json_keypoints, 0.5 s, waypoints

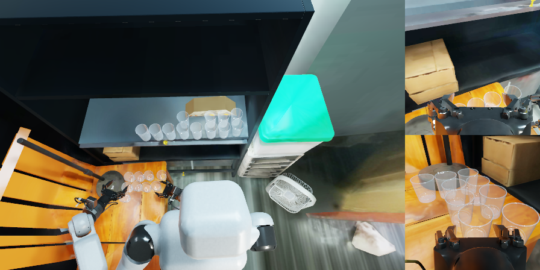R 308 283 38, 38 78 -50, 90 -44 0, 67. L 297 440 250, 74 -33 -58, -39 -92 1, 88. Camera -3 -12 1447, 43 -1 -90, -6 -100 -1
{"right": {"points": [262.9, 189.3, 97.9, 269.2, 302.1, 38.5, 347.5, 263.9, 38.2]}, "left": {"points": [208.2, 478.9, 320.4, 276.2, 390.3, 250.9, 318.6, 489.4, 249.7]}}

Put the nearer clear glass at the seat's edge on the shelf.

{"right": {"points": [264.0, 190.3, 96.1, 270.3, 303.0, 36.5, 348.8, 264.8, 36.3]}}
